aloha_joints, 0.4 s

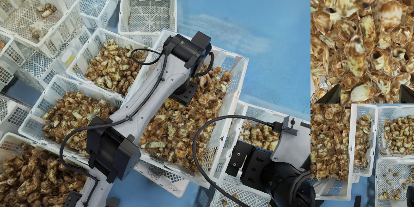R joints -12 77 98 -84 -5 -10, 272 -191 687, 47 0 -88, -1 -100 0, 98. L joints -17 130 129 -89 0 -7, 419 23 519, 1 0 -100, -17 -98 0, 61. Camera 160 3 1119, 34 11 -93, 33 -94 1
[-0.302, 2.263, 2.259, -1.552, -0.006, -0.120, 0.62, -0.212, 1.337, 1.704, -1.465, -0.096, -0.179, 1.00]

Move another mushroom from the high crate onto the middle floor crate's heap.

[-0.268, 2.291, 2.123, -1.427, -0.003, -0.176, 0.61, -0.212, 1.337, 1.704, -1.465, -0.096, -0.179, 1.00]
